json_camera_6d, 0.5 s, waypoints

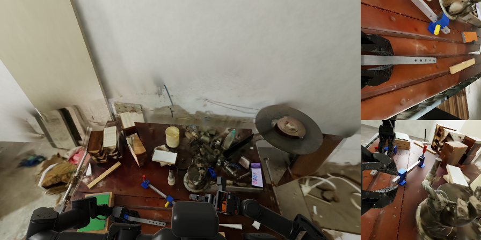R 68 443 1064, -68 16 71, 71 41 58, 26. L -251 592 1097, 67 51 54, -15 81 -57, 20. Camera 1226, 1 -68 -74
{"right": {"position": [0.068, 0.443, 1.064], "rotation": [0.196, -0.900, 0.390, 0.706, 0.406, 0.580], "gripper": 0.026}, "left": {"position": [-0.251, 0.592, 1.097], "rotation": [0.727, -0.298, -0.618, -0.152, 0.808, -0.569], "gripper": 0.020}}

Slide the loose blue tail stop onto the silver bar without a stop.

{"right": {"position": [0.069, 0.443, 1.064], "rotation": [0.195, -0.900, 0.391, 0.706, 0.405, 0.580], "gripper": 0.028}, "left": {"position": [-0.252, 0.558, 1.059], "rotation": [0.728, -0.297, -0.618, -0.153, 0.809, -0.568], "gripper": 0.000}}
